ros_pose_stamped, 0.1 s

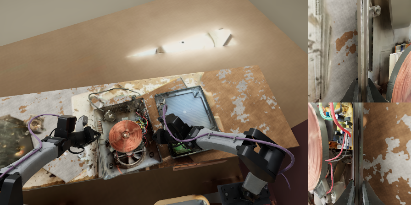R 284 -45 63, 26 64 -73, 10 -77 -64, 7. L 331 224 64, 30 -55 -78, 12 -79 61, 7. Camera 5 -1 951, 46 -7 -88, -14 -99 0
right_pose: {position: {x: 0.2836, y: -0.0447, z: 0.0631}, orientation: {x: -0.929, y: -0.005, z: -0.139, w: 0.343}}
right_gripper: {position: 0.0073}
left_pose: {position: {x: 0.3314, y: 0.2240, z: 0.0641}, orientation: {x: 0.936, y: 0.105, z: 0.128, w: 0.310}}
left_gripper: {position: 0.0072}

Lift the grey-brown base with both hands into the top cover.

right_pose: {position: {x: 0.2848, y: -0.0458, z: 0.1049}, orientation: {x: -0.923, y: -0.010, z: -0.159, w: 0.350}}
right_gripper: {position: 0.0000}
left_pose: {position: {x: 0.3425, y: 0.2225, z: 0.1040}, orientation: {x: 0.927, y: 0.101, z: 0.155, w: 0.325}}
left_gripper: {position: 0.0000}
